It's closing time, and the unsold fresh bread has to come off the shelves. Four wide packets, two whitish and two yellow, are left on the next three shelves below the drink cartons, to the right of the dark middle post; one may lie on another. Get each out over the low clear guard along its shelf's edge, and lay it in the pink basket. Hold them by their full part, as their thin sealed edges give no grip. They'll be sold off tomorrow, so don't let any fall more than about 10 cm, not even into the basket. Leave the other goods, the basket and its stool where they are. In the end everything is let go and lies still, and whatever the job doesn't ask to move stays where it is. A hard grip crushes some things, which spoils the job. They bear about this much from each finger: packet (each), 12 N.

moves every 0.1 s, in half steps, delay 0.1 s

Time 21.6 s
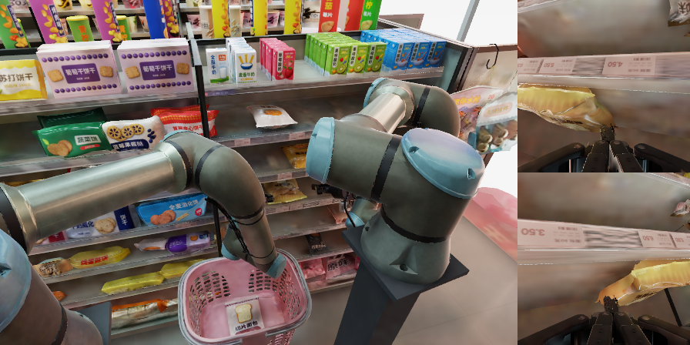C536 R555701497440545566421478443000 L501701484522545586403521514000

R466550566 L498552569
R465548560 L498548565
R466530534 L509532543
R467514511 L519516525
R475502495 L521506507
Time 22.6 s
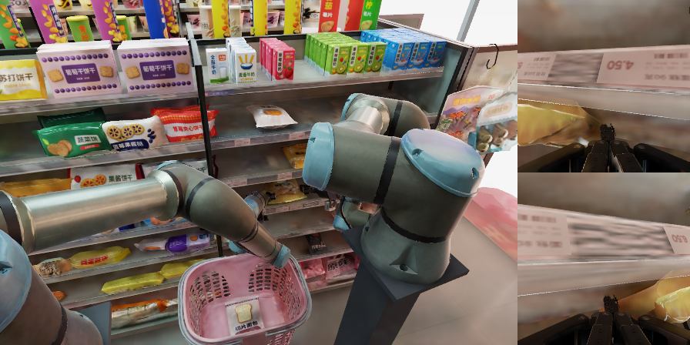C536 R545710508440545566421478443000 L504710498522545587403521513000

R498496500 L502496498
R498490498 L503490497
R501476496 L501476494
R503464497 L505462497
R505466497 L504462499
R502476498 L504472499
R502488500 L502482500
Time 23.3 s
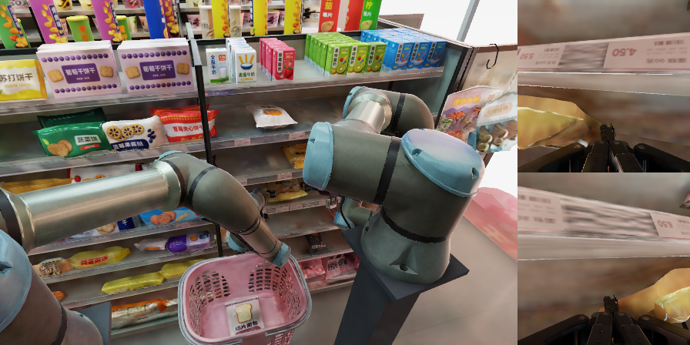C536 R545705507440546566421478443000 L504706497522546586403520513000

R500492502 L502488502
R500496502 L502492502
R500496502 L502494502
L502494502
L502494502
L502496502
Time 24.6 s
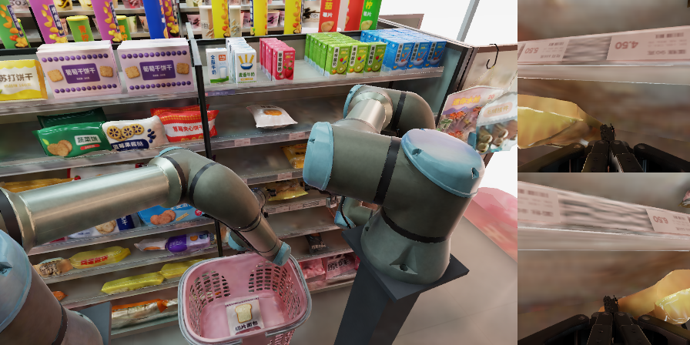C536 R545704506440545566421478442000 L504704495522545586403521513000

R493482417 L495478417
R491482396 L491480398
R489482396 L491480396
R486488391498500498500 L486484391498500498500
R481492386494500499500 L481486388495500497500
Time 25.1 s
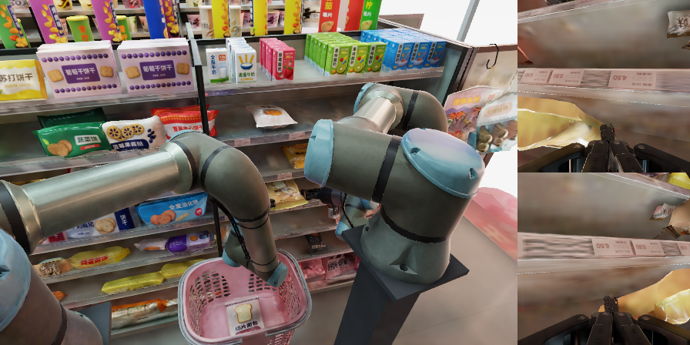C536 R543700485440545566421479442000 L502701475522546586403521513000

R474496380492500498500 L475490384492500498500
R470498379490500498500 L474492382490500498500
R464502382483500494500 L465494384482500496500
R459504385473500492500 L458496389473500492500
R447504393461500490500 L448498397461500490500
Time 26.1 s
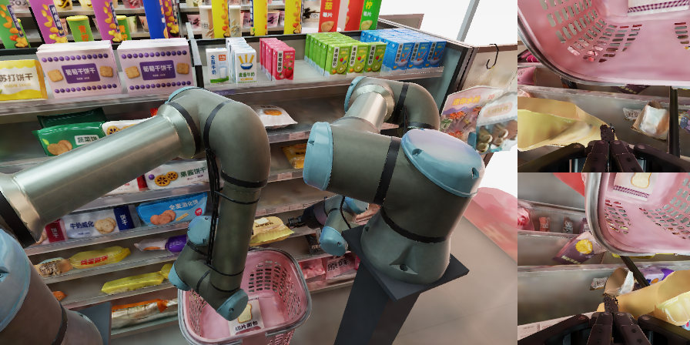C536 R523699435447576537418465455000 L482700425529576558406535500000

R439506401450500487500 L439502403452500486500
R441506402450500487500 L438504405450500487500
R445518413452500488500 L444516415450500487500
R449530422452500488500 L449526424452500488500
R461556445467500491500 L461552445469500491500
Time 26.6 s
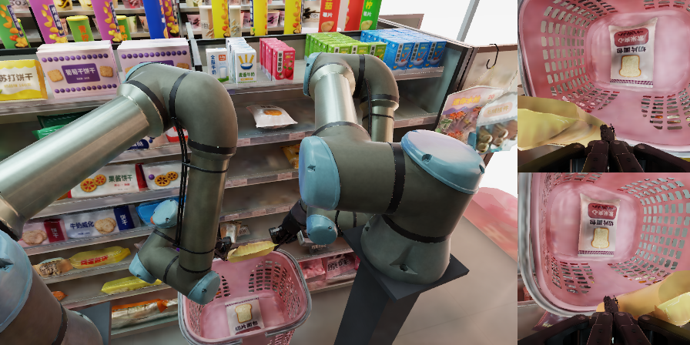C536 R509701413455589504414458471000 L468702403537590524410542484000

R470572459483500494500 L468568458485500495500
R482602480498500500500 L481602482498500500500
R490618492502500500500 L487618493502500500500
R495636505506500501500 L494634507505500503500
R497638505 L494636507505500503500
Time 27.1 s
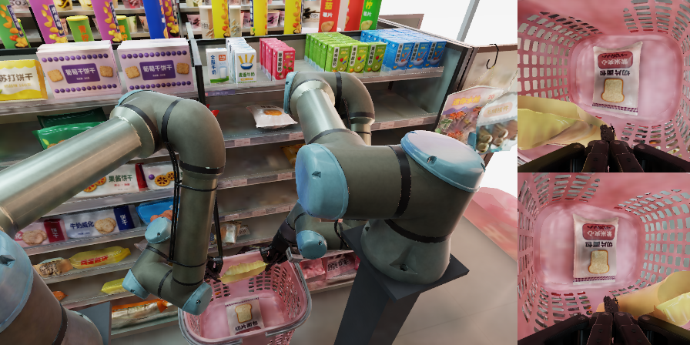C536 R503722407458590495413458475000 L463722397540590516412542480000

R499636504506502489500 L495634505501500513500
R504630499507502479500 L492630498495498522500
R508602493506502473500 L494602491490498527500
R510578492501502474500 L495578487489498522500
R513550470494502480500 L503548468487500514500
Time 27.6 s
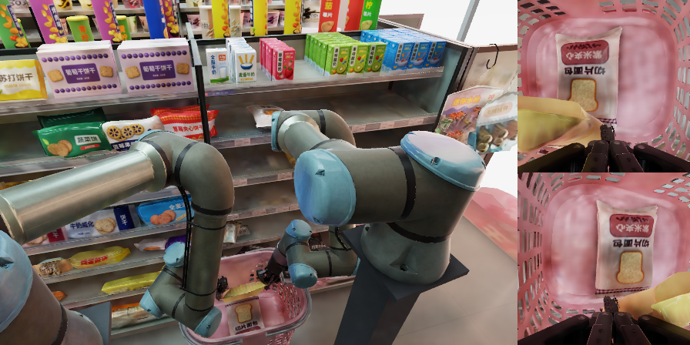C536 R504749408469595500408470474000 L462750397527595515407530479000

R516542452489500485500 L508540453484500507500
R517540440482500490500 L516538444479500502500
R514544444478500489500 L516544446476500499500
R510552451474500486500 L516550452473500500500
R507554457475498484500 L515552458471502500500
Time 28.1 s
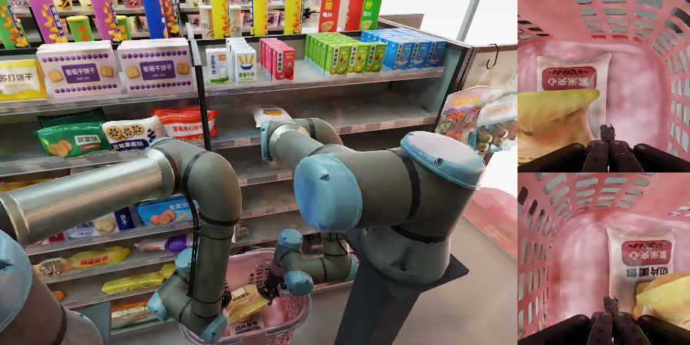C536 R507759398480597489405478477000 L464760387523597500406522474000

R504546470481498486500 L512542472477502501500
R505534478488500491500 L509532486485502501500
R502518490495500497500 L505514495
R499508494 L506506499
R499502496 L504498501
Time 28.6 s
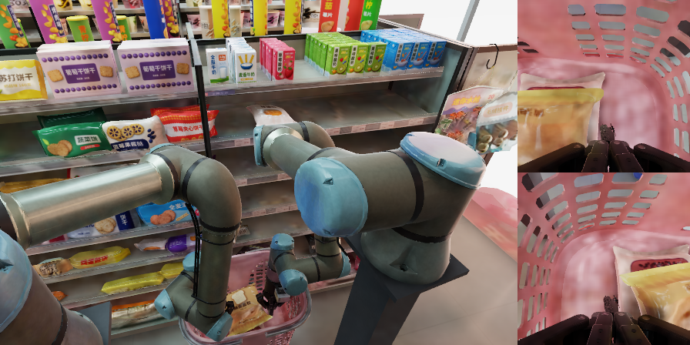C536 R508767393488597478404483479000 L465768382521597486405516473000

R499502496 L503498503
L503498503
L503498503
L503498503
L503498503
R501504496 L503502503
R501508496 L502504500
R503514497 L500512500
R505518495496500499500 L498516498498500498500
R511510496500498490500 L493508496497502505500
R515500499502496480500 L487498495494502511500
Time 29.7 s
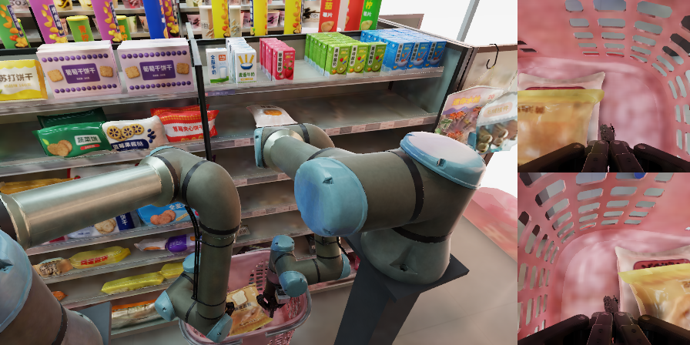C536 R508769393488597477404483479000 L465769382521597486405517473000

R514462511504496480500 L483460503496502511500
R508430520502498488500 L485430515498502508500
R502396529504500499500 L482396525505500503500
R499386535507502506500 L483384531510500500500
R496374540513502515500 L484372536518498494500
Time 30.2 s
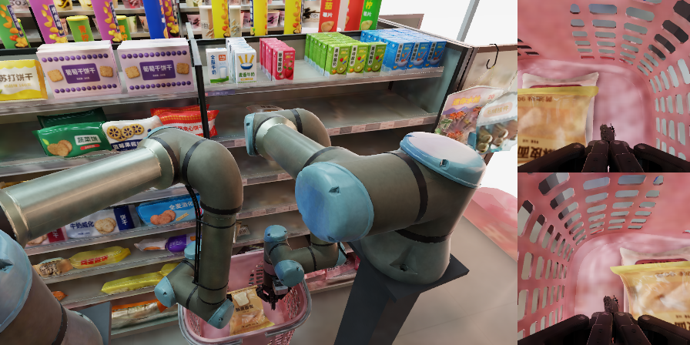C536 R510756396497598480403492477000 L462756384515598485404511474000

R493370542518502520500 L483368539524500493500
R491366541520502523500 L483366539528498492500
R493368543520502523500 L482366539528498494500
R493368543520500523500 L483368539526500493500
R493370543520500521500 L483370541526500493500
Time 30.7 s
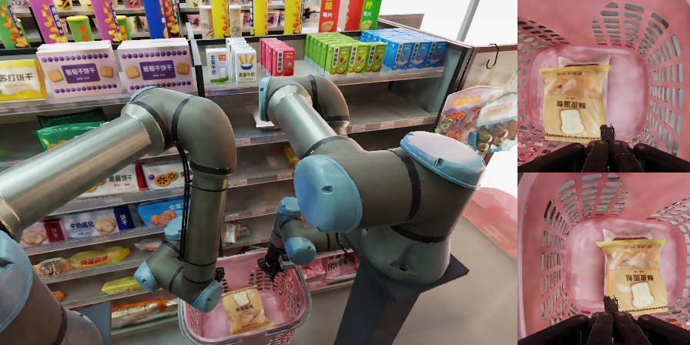C536 R508729404483598492405481476000 L459729391520598502405520475000

R493398533515500515500 L487398532522502494500
R497428524512500513500 L489426522515500495500
R500468510505498505500 L494466511509500498500
R501486504 L495484505
hold
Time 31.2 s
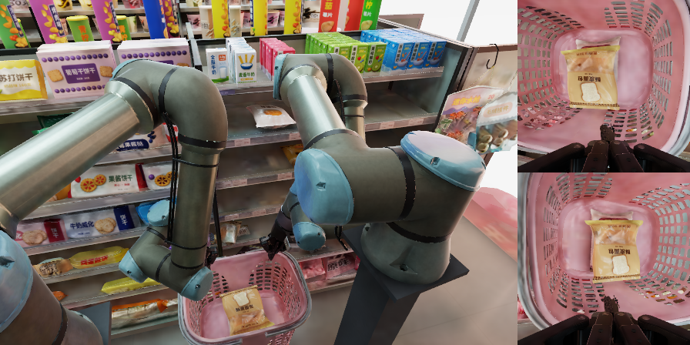C536 R507708411471596503408472473000 L456708398525595517406528479000

L497502497
hold
L498502498
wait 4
R508488518505500503500 L507488516504500499500
R515478534511500506500 L514476532512502501500
R531450568524500513500 L531448568527502498500
R539434588532498515500 L542430593537502498500
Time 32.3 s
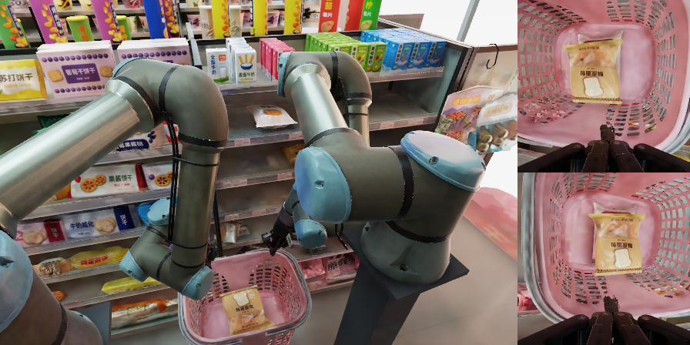C536 R509705415469595507408472472000 L457705401524595521406529481000

R549418606537496518500 L550418611542502495500
R549418608537496518500 L552416611544504497500
R551418609537496518500 L552416611544506497500
R551420607537496516500 L552416611544506497500
R555424606537494516500 L556420610544506497500
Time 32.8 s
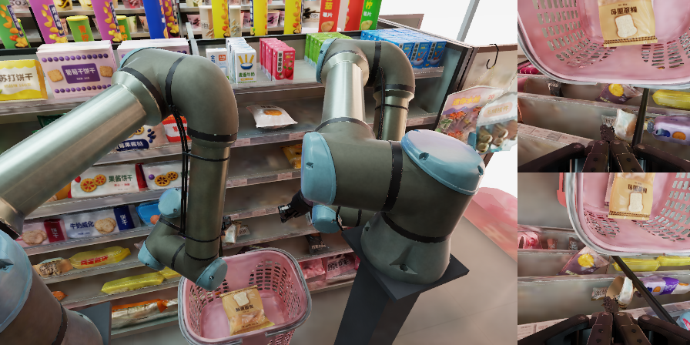C536 R518689437457585530413469462000 L467690422527584547406535492000

R558426604537494518500 L561422607543506499500
R566432604537494518500 L568428604543508501500
R570436603537494516500 L572434603541508500500
R579442601532496511500 L579440601535506501500
R582446597527498508500 L582446597528502504500
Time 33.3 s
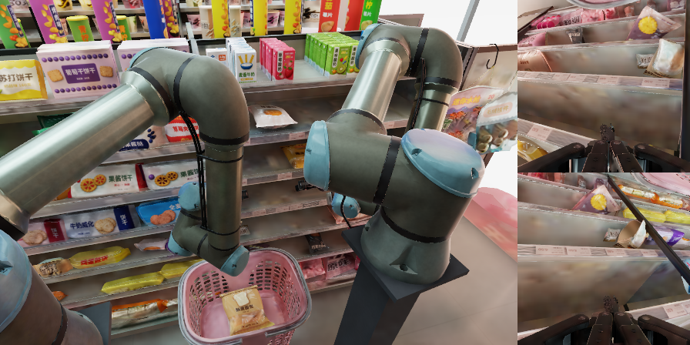C536 R533673461445567550419471450000 L481673447531564571407535509000

R593452593523500507500 L589452592523500507500
R597456592523500507500 L597452594525500507500
R606462590523500507500 L606458590525500507500
R606466588523500505500 L606466588523500507500
R611468585525500505500 L609468584523500507500
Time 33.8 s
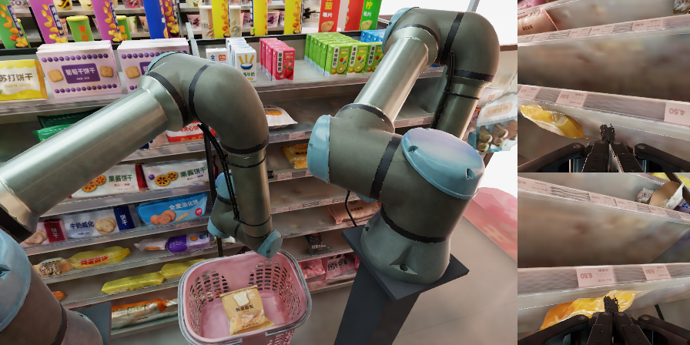C536 R556662484441551563421477444000 L504662470529548583405527517000

R609468584525498507500 L606470586523500507500
R584474567519498506500 L584476567518502504500
R559482547511500504500 L559482547512502502500
R524492520 L526492520
R510498508 L512496509
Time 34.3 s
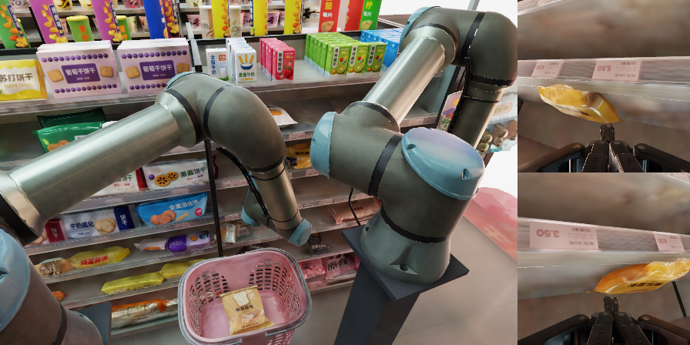C536 R576656500439539569422483440000 L523656485528537589405521521000

hold
hold
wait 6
R496508509 L499508512
R490516520 L497516524
R478534544 L496536550500498500500
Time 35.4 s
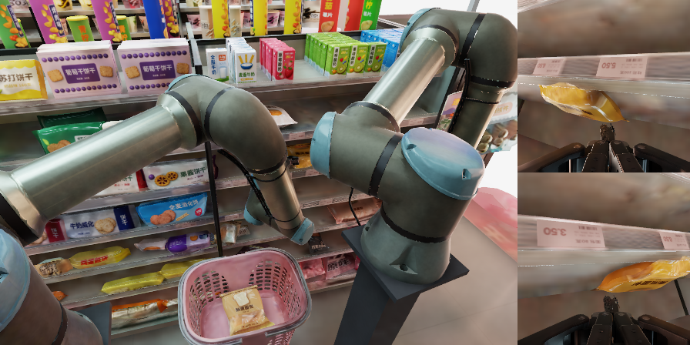C536 R576657501439538569422482440000 L524656487528536589405521521000

R469544561 L492548566
R465550568500498500500 L494552576
R464548564 L495548571
R465532538 L508532547
R467516513 L519518526
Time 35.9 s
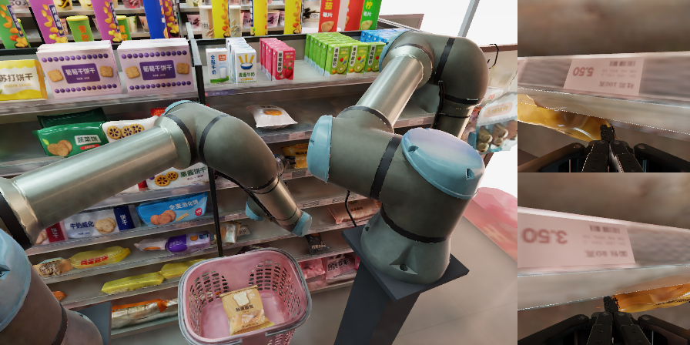C536 R569666514438538569422483440000 L523666502527536589404521521000

R477502495 L521506508
R482502496 L519504506
R492502498 L510502502
R496502499 L506502499
L503502497
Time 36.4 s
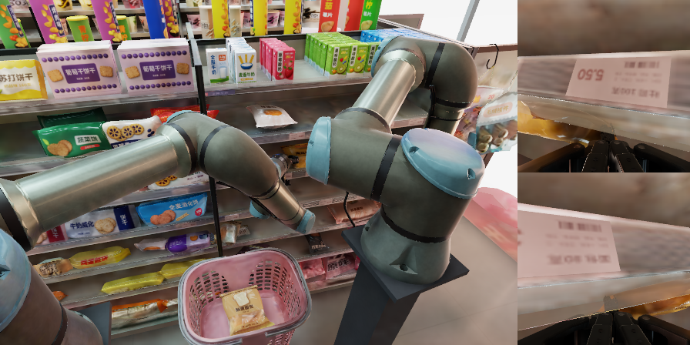C536 R565667515438538569422483440000 L526667505527536589404521520000

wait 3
R500496498 L502494498
R500490498 L500488498
R501476496 L500474498
R502464498 L504460499
R504466499 L504464499
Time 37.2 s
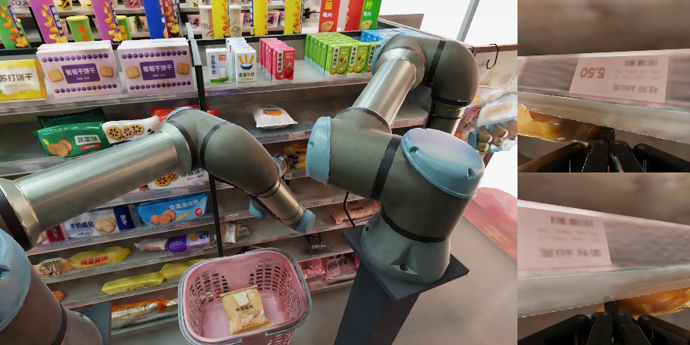C536 R564665514438538569422482440000 L526666504527537589404521520000

R504474501 L504470499
R502486500 L502482500
R502490500 L502488500
R502494502 L502492502
R502494502 L502494502
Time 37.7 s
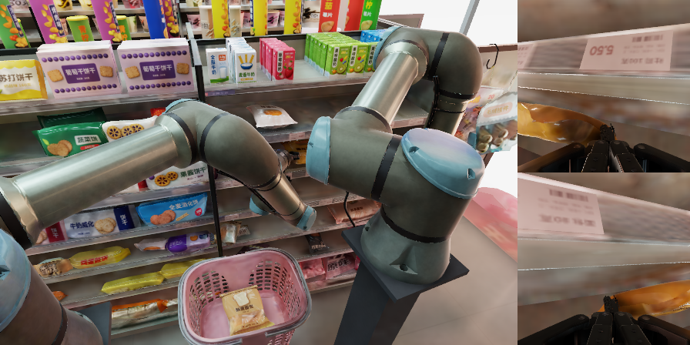C536 R565662514438538569422482440000 L526662503527537589404521521000

R502494502 L502494502
R502494502 L502494502
R502496502 L502494502
L502496502
hold
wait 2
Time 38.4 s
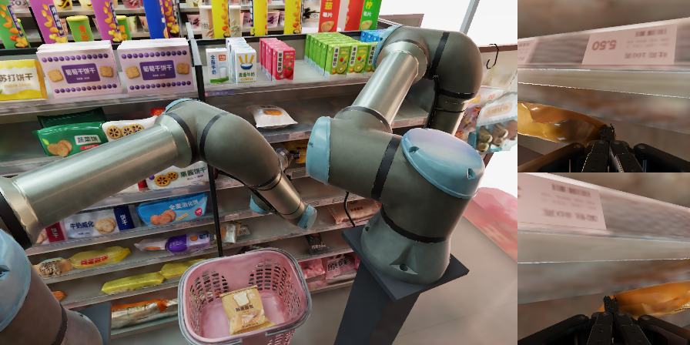C536 R565661514438538569422482440000 L527661504527536589404521521000

hold
R497494485 L497496485
R494490472 L494490472
R486478442 L488478442
R483472425 L485470425
R479466408 L481464408
R479466408 L481464408
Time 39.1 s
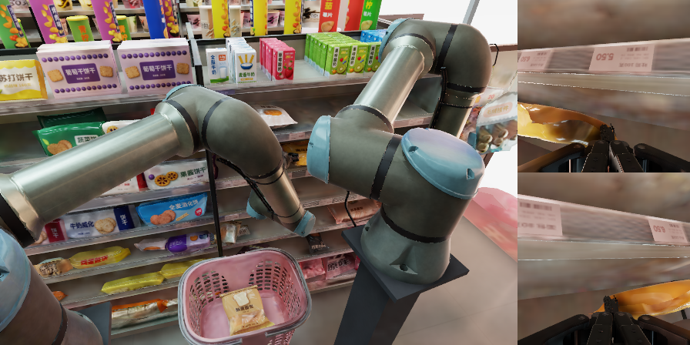C536 R563658505438538569422482440000 L524658495527537589404521521000

R475466405493500496500 L475466405492498498500
R473468406483500494500 L473466404482498496500
R467470405469500491500 L469466404471500492500
R465472405463500490500 L467470405465500491500
R461478404462500488500 L463476404462500488500
